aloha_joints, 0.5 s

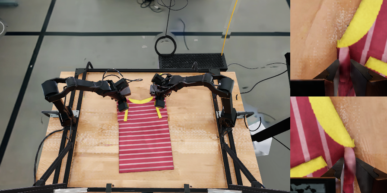R joints -25 117 73 -25 -6 -17, 170 -59 16, 4 36 -93, 99 -13 0, 12. L joints 27 100 49 -17 3 7, 150 145 19, 12 -35 -93, -94 -33 0, 12. Camera -285 10 1033, 41 0 -91, 1 -100 0
[0.469, 1.750, 0.848, -0.297, 0.048, 0.119, 0.15, -0.435, 2.048, 1.271, -0.443, -0.109, -0.293, 0.15]

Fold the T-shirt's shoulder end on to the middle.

[0.434, 1.550, 0.881, -0.444, 0.054, 0.104, 0.00, -0.421, 1.870, 1.242, -0.503, -0.145, -0.293, 0.00]
